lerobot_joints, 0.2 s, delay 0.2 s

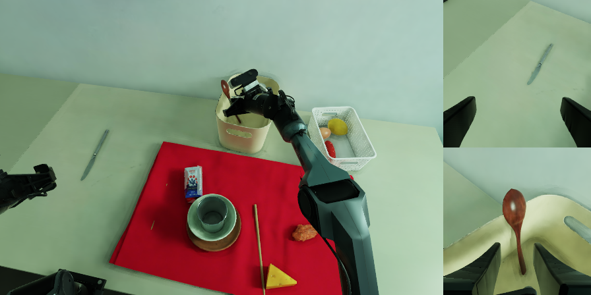R joints 24 145 -132 27 29 -38, 605 14 148, 66 52 -54, 67 -74 9, 37. L joints 34 42 -31 0 37 0, 188 424 218, 62 41 -67, 56 -83 1, 99. Camera 5 -45 694, 59 11 -80, 18 -98 0
{"right_j1.pos": 23.7, "right_j2.pos": 145.1, "right_j3.pos": -131.9, "right_j4.pos": 26.9, "right_j5.pos": 29.1, "right_j6.pos": -38.3, "right_grip.pos": 37, "left_j1.pos": 34.0, "left_j2.pos": 42.3, "left_j3.pos": -30.8, "left_j4.pos": -0.4, "left_j5.pos": 37.1, "left_j6.pos": 0.1, "left_grip.pos": 99}

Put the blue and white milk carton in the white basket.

{"right_j1.pos": 27.3, "right_j2.pos": 133.6, "right_j3.pos": -121.2, "right_j4.pos": 24.0, "right_j5.pos": 34.2, "right_j6.pos": -24.6, "right_grip.pos": 39, "left_j1.pos": 34.0, "left_j2.pos": 42.3, "left_j3.pos": -30.8, "left_j4.pos": -0.4, "left_j5.pos": 37.1, "left_j6.pos": 0.1, "left_grip.pos": 100}
